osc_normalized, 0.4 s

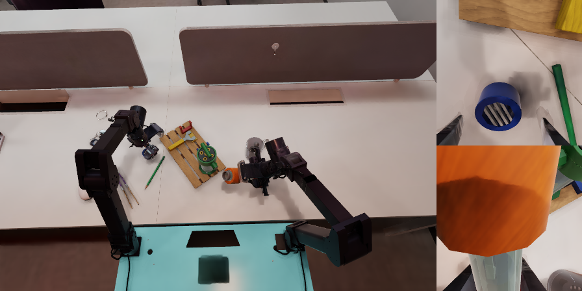R 223 -135 111, 11 59 -80, 97 11 22, 35. L 376 279 44, -1 -1 -100, -71 -70 1, 71. Camera -112 -27 968, 48 0 -88, -3 -100 -1

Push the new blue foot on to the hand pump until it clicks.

[0.000, 0.000, 0.000, 0.000, 0.000, 0.000, 1.00, -0.004, 0.005, -0.109, 0.000, 0.001, 0.001, -0.63]
